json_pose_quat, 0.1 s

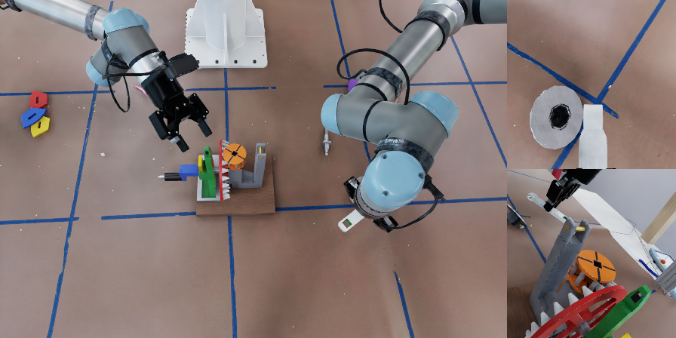R 479 -76 148, 71 49 -50, 70 -56 45, 86. L 645 302 95, -15 25 -96, 85 53 0, 26. Camera 863 -5 804, -43 7 -90, 7 100 4
{"right": {"position": [0.479, -0.076, 0.148], "rotation": [0.015, -0.727, -0.471, -0.499], "gripper": 0.086}, "left": {"position": [0.645, 0.302, 0.095], "rotation": [0.127, -0.480, -0.865, -0.072], "gripper": 0.026}}

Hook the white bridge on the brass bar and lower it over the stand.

{"right": {"position": [0.478, -0.076, 0.148], "rotation": [0.014, -0.728, -0.471, -0.498], "gripper": 0.087}, "left": {"position": [0.645, 0.296, 0.097], "rotation": [0.123, -0.483, -0.864, -0.069], "gripper": 0.000}}
